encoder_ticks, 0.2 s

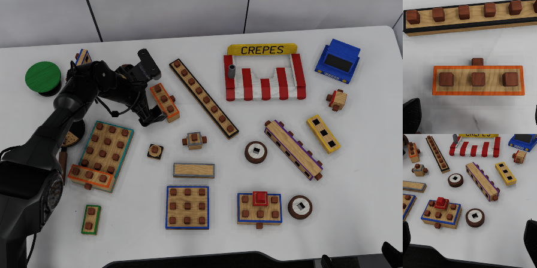R joints 1 -2 -27 10 65 -4, 101 -270 238, 84 17 -51, 15 -98 -9, 99. L joints -17 135 -110 -27 50 61, 505 75 60, 23 -44 -87, -89 -46 0, 99. Camera 24 -13 940, 40 -2 -92, -6 -100 0
2058,2031,1738,2157,2786,1999,99,1856,3579,796,1744,2616,2739,99

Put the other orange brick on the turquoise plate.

2058,2031,1738,2157,2786,1999,99,1851,3594,789,1742,2606,2737,99
